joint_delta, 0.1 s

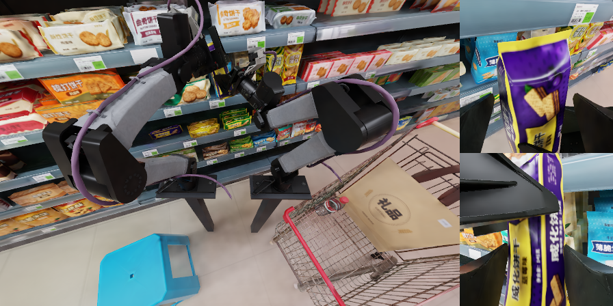R joints 28 70 23 72 -17 20, 295 46 183, 63 67 39, 77 -61 -19, 56. L joints -14 51 52 -9 7 -25, 314 66 217, 93 -35 -13, -27 -86 43, 86. Camera -259 8 441, 61 2 -79, 1 -100 -1

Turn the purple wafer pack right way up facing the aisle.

R500500500500500500493 L497501493508488495501
